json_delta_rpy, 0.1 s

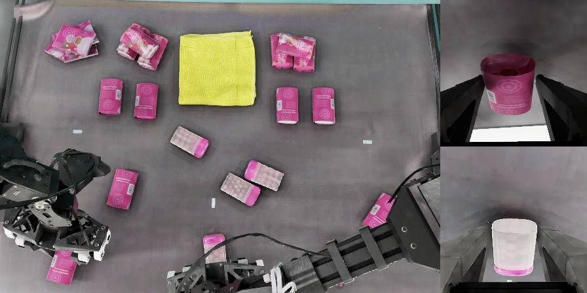R -162 11 17, 27 1 -96, -14 99 -3, 34. L -145 269 33, -36 11 -93, -22 -98 -3, 41. Camera -169 6 806, 28 1 -96, 2 -100 0

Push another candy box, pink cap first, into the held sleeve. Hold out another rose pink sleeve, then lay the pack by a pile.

{"right": {"position": {"x": 14.1, "y": -8.1, "z": 8.8}, "rotation": {"roll": -0.3, "pitch": 0.1, "yaw": 7.3}, "grip": 0.36}, "left": {"position": {"x": 14.5, "y": -15.8, "z": 5.7}, "rotation": {"roll": 0.2, "pitch": 0.0, "yaw": 7.8}, "grip": 0.47}}
